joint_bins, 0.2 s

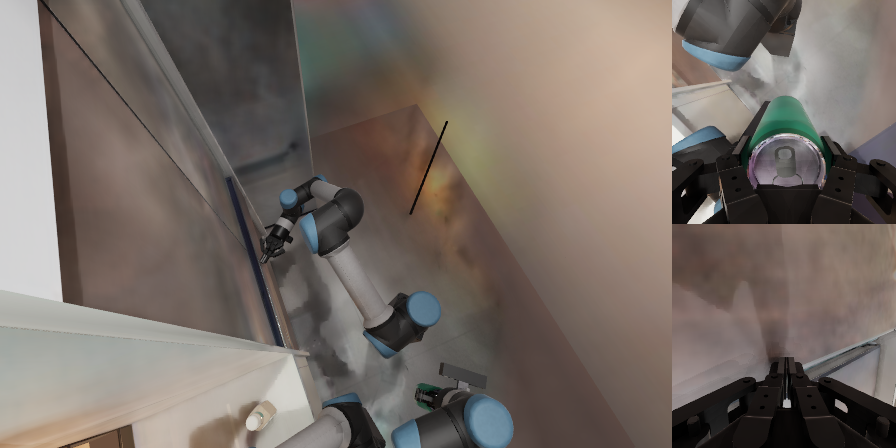R joints -210 -25 71 -45 -29 0, 642 -215 215, 2 100 0, -100 2 0, 1. L joints -315 -124 104 -70 -90 -53, -65 -8 650, 1 0 -100, -99 -14 -1, 59. Camera 200 10 1546, 16 -35 -92, -91 -42 0

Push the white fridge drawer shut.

129 128 127 129 129 128 0 127 128 128 128 128 127 56
